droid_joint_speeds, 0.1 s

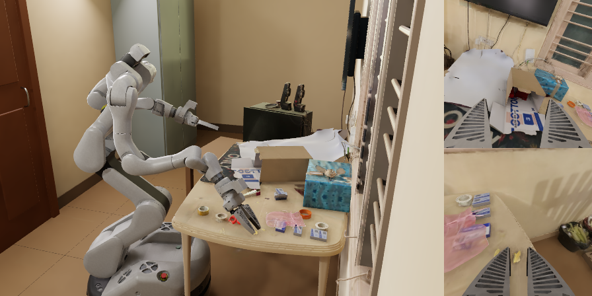R joints -52 -6 9 -110 36 -55 -43, 575 -413 29, 62 -38 -68, -51 -86 1, 33. L joints 125 -15 -9 -165 -18 23 -12, 351 251 246, 95 -3 -32, 8 -95 30, 119. Camera 573 -1834 894, -9 94 -34, 100 9 0

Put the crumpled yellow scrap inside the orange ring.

[0.01, 0.10, 0.03, 0.03, -0.25, -0.01, 0.16, 0.73, 0.00, 0.00, 0.00, 0.00, 0.00, 0.00, 0.00, 0.01]
